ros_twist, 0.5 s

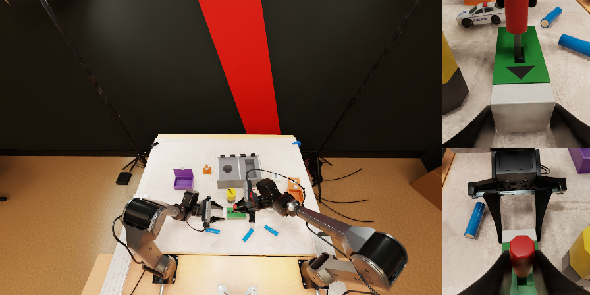R 221 1 98, 2 81 -59, 100 -2 0, 17. L 218 70 24, 1 -91 -41, -100 -1 0, 44. Camera -68 43 876, 63 4 -77, 2 -100 -3

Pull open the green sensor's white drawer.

right_twist: {linear: {x: -0.009, y: 0.003, z: -0.003}, angular: {x: 0.01, y: -0.04, z: -0.64}}
right_gripper: {position: 0.000}
left_twist: {linear: {x: 0.000, y: 0.000, z: 0.000}, angular: {x: 0.00, y: 0.00, z: 0.00}}
left_gripper: {position: 0.000}
